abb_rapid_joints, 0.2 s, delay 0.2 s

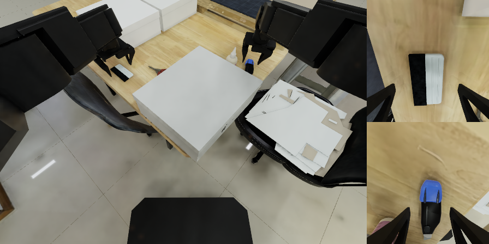R joints -71 13 78 -27 -82 -27 74, 747 -239 38, 2 0 -100, -26 -97 0, 55. L joints 69 -16 -73 32 90 58 -66, 723 278 26, 2 2 -100, 71 -71 0, 90. Torso joints 100. Base. Camera 218 26 473, 50 0 -87, 0 -100 -1
T_ROB_R: MoveAbsJ [-70.8,13.4,78.4,-27.0,-82.4,-27.4,73.8], vmax, fine, tool0;
T_ROB_R: g_MoveTo 54.9;
T_ROB_L: MoveAbsJ [68.7,-16.1,-73.4,31.6,89.8,57.7,-65.8], vmax, fine, tool0;
T_ROB_L: g_MoveTo 89.8;
Set_torso [100.0];
Set_base [0.0,0.0,0.0];

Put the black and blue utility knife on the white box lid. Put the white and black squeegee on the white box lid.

T_ROB_R: MoveAbsJ [-70.4,12.9,81.8,-25.5,-87.2,-26.7,72.2], vmax, fine, tool0;
T_ROB_R: g_MoveTo 54.8;
T_ROB_L: MoveAbsJ [68.1,-15.2,-73.0,29.4,89.8,56.3,-64.9], vmax, fine, tool0;
T_ROB_L: g_MoveTo 89.5;
Set_base [-0.1,0.0,0.0];
